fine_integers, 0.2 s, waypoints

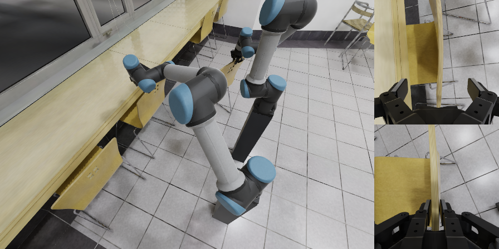R 311 -636 90, 12 -27 -96, -89 40 -23, 15. L 774 7 151, 19 -34 -92, -97 9 -23, 85. Camera 171 672 887, 24 -55 -80, -92 -40 0
31136,-63627,9014,16378,-25932,4587,1455,77429,745,15141,19759,-22617,5899,8478

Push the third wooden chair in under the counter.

32290,-65096,9102,16641,-25733,4715,1481,77431,757,15126,19756,-22617,5906,8468
